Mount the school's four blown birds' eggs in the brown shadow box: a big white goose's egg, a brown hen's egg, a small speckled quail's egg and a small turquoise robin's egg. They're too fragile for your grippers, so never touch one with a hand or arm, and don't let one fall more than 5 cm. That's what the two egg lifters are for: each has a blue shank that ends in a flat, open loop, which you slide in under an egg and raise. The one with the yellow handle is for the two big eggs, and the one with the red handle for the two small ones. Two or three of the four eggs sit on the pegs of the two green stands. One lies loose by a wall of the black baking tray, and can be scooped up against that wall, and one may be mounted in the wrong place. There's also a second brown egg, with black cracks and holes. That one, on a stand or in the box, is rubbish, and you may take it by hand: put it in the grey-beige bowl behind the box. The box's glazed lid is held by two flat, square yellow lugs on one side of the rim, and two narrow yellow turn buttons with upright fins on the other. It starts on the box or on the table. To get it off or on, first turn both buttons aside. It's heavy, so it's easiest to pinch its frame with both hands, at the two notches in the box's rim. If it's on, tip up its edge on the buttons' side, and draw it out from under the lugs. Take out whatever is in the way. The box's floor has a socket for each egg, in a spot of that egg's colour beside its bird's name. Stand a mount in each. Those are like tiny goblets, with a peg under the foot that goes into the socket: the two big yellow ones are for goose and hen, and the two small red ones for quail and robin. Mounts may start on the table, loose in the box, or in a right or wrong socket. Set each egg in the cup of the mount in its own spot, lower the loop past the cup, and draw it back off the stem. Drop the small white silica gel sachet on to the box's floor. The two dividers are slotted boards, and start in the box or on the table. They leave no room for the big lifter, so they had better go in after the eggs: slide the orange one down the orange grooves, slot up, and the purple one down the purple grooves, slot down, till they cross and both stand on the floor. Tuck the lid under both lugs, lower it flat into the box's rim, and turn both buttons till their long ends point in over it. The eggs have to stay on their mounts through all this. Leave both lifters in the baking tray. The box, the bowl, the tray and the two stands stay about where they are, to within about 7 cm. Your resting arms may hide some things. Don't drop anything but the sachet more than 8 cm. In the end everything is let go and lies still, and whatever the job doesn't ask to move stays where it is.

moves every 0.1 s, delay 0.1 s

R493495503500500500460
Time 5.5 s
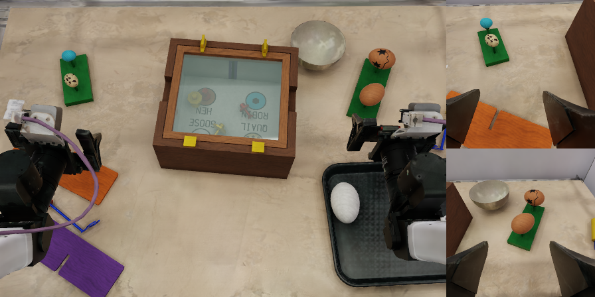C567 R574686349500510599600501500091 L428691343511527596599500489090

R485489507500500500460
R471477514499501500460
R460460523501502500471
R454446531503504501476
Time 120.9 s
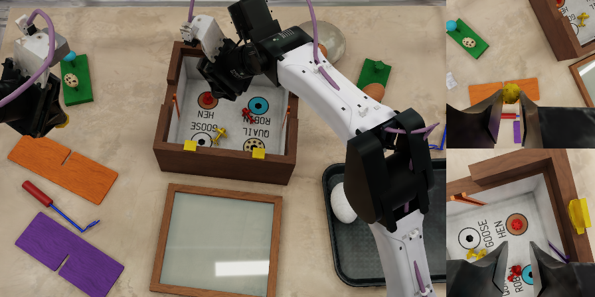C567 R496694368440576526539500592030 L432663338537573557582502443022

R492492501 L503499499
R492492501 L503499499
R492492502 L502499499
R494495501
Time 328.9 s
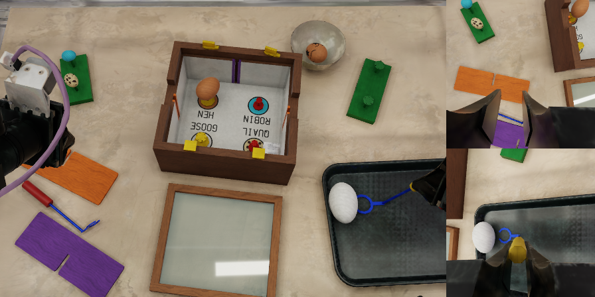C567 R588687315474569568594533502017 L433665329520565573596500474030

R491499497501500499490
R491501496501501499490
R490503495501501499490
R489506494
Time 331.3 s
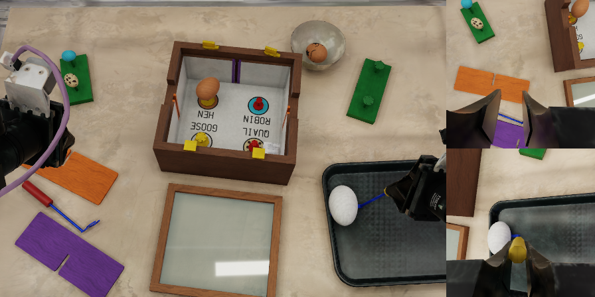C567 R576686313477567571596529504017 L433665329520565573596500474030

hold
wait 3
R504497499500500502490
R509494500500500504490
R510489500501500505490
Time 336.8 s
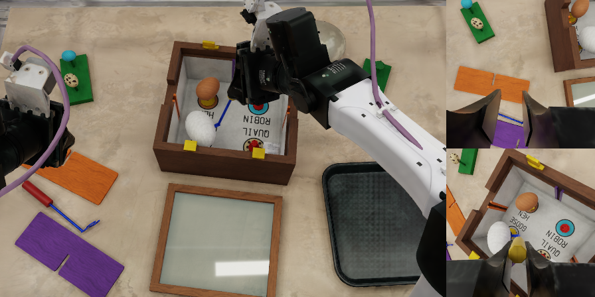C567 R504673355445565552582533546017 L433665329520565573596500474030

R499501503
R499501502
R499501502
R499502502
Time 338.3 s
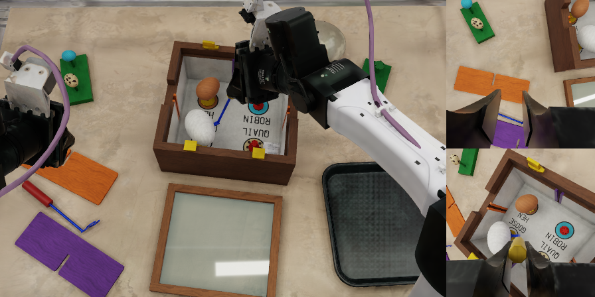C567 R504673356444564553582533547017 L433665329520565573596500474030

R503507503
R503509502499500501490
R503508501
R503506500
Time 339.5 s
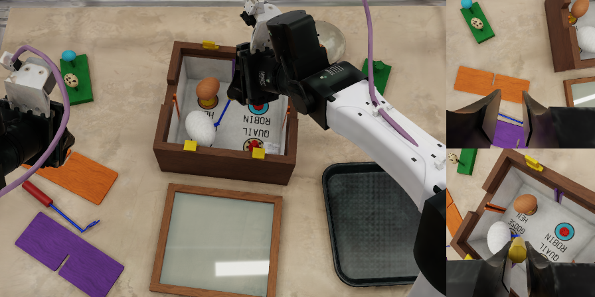C567 R504675356444564552582533547017 L433665329520565573596500474030

hold
R500502500499501500490
R500504500
R500506500498501499490
R500509500
R500509501498500499490
R500510501497500499490
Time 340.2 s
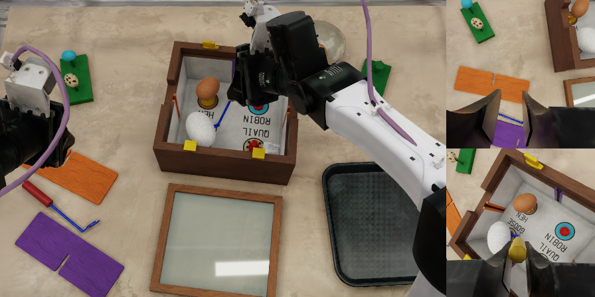C567 R504676356444565551582534547017 L433665329520565573596500474030

R500509501
R500509500498501499490
R500507501498501499490
R500507501
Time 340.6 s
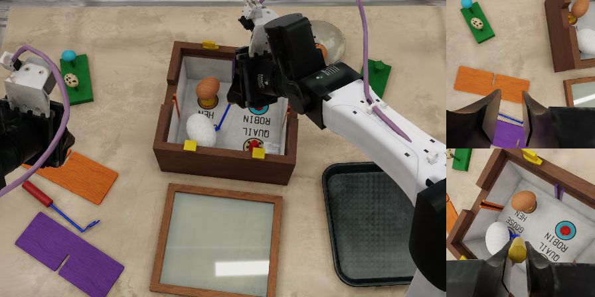C567 R504679356444566550582534547017 L433665329520565573596500474030

R500507501
R500505501
R500503500
R500503500
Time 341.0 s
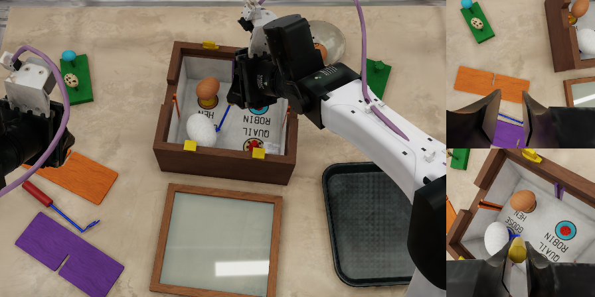C567 R504680356444567550582534546017 L433665329520565573596500474030

R501503500
R501503500
R501502500
hold
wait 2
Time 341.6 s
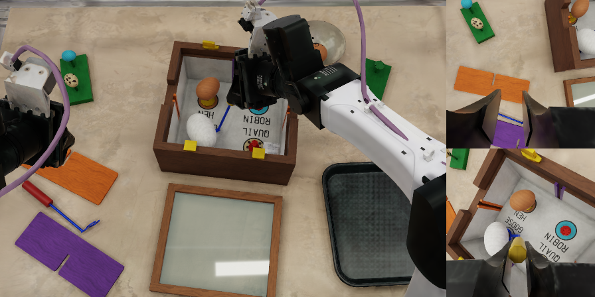C567 R504680356445567549582534546017 L433665329520565573596500474030

hold
R502501499
R503502498
R503502498
R501499499
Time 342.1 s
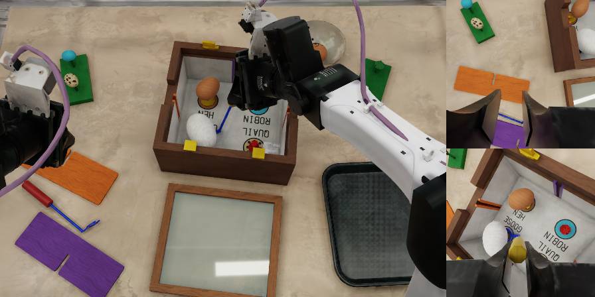C567 R505682356445568549583534545017 L433665329520565573596500474030

R500495501
R500494501
R500494501
R500494501
R500495501
R500495501
R500495500
R500495500
R500495500
R500496500
R500496500
R500496500
R500496500
R500496500
R500496500
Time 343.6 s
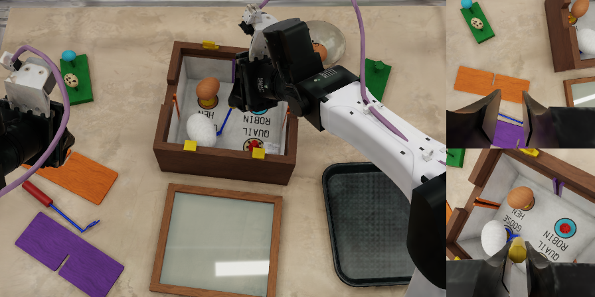C567 R505682356445568549583534545017 L433665329520565573596500474030

R500497500
hold
hold
hold
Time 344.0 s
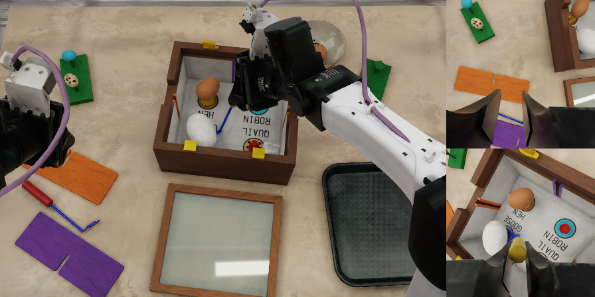C567 R505681356445567550582534545017 L433665329520565573596500474030

hold
R502500502
R504500503499501499490
R507501505
R507500505499502499490
R508500505
R508500505500502499490
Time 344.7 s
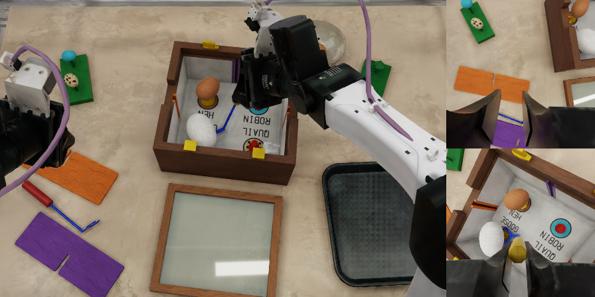C567 R507681357446567551583534544017 L433665329520565573596500474030

R508500505
R508500505500502500490
R509500505499502499490
R509500506499502499490
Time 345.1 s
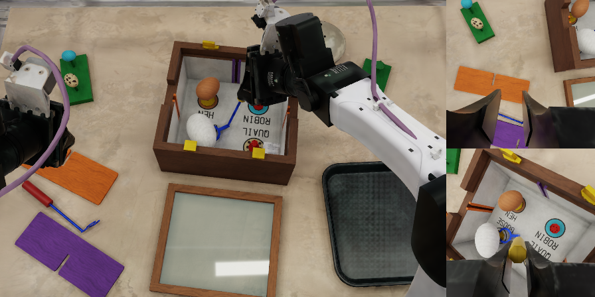C567 R510681359447567552584534542017 L433665329520565573596500474030

R509500505499502499490
R509500505499502500490
R509500505499502500490
R509500506499502500490
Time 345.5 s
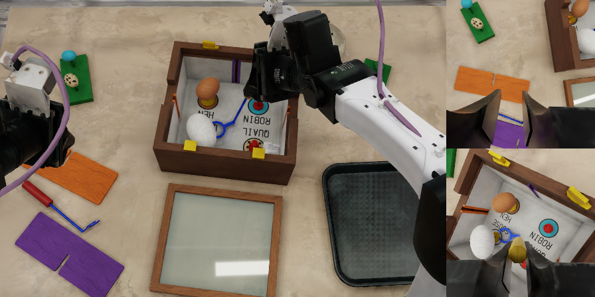C567 R513681361449567554586534539017 L433665329520565573596500474030

R508500505499502499490
R507500505
R504493503500501500490
R502486501
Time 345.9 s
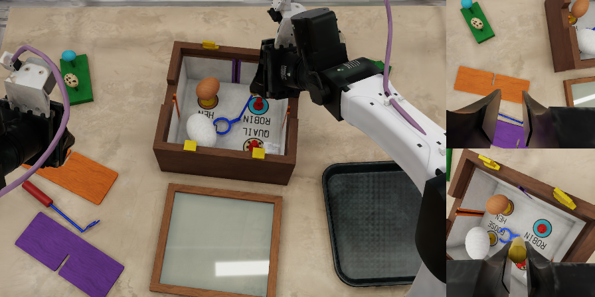C567 R516681362450567555587534537017 L433665329520565573596500474030

R499479499
R496471498501499500490
R496465500503499501490
R498464500503500501490
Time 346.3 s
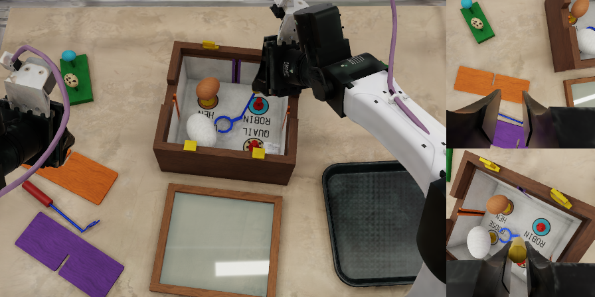C567 R516678362451567555587534536017 L433665329520565573596500474030

R498467499
R499469498
R499470498500500500490
R499471497
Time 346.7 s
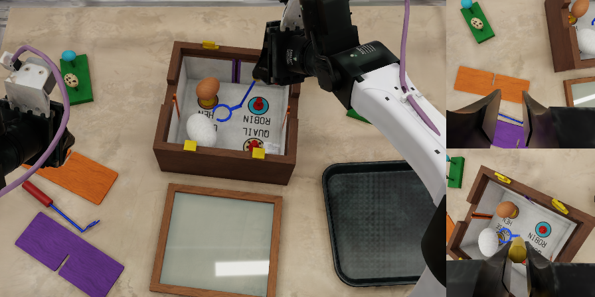C567 R516669363450565557586534537017 L433665329520565573596500474030

R499466496
R499460496500500500490
R513459490499498497490
R527464484497496494490
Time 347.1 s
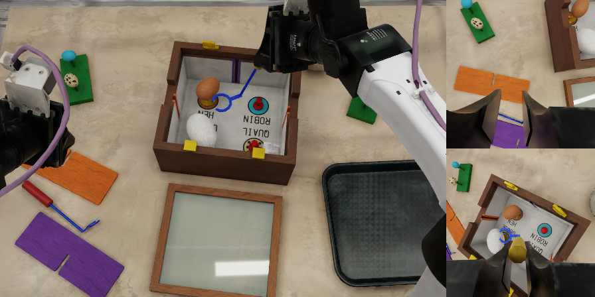C567 R516659363449564558586534538017 L433665329520565573596500474030

R539476476494494490490
R545482473493493488490
R543487469493491487490
R527494473493491490490
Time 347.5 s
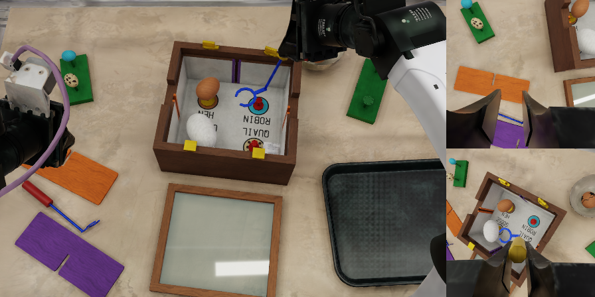C567 R527649360453568557588528539017 L433665329520565573596500474030

R527496472493491489490
R529497472492490488490
R535496471492490487490
R539496472492491486490
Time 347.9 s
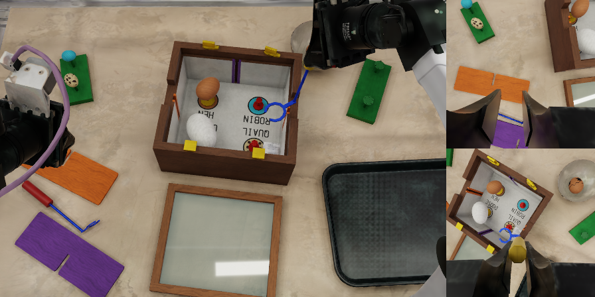C567 R537647354458575551588520543017 L433665329520565573596500474030

R538501471491492485490
R538507468488492483490
R541510468487492481490
R537510472488493482490
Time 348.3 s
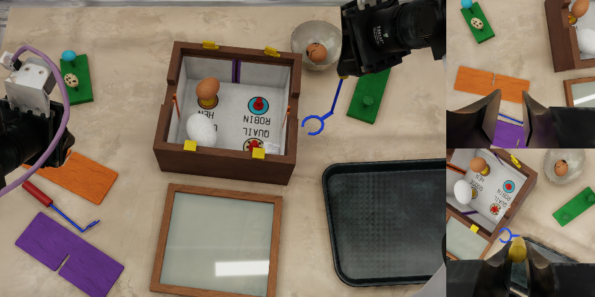C567 R548646349465583544588511547017 L433665329520565573596500474030

R540516473486494481490
R541521473484494480490
R536521476485495482490
R537525476483495482490
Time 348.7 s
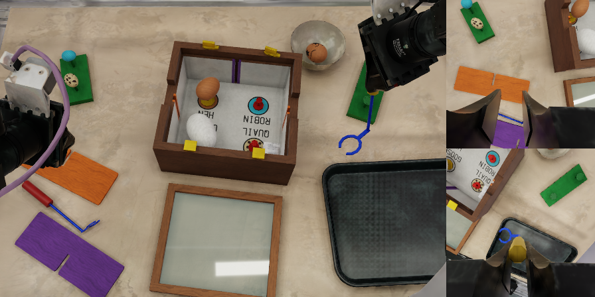C567 R559648342478590537587501550017 L433665329520565573596500474030

R538529476481495481490
R534530477481496483490
R535537475478496483490
R536540474477496482490
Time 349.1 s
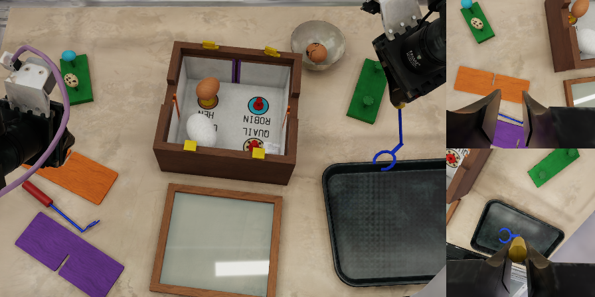C567 R569652338490595529585493552017 L433665329520565573596500474030

R532538476478496484490
R534539476477496484490
R534538476476496484490
R532537477477496485490
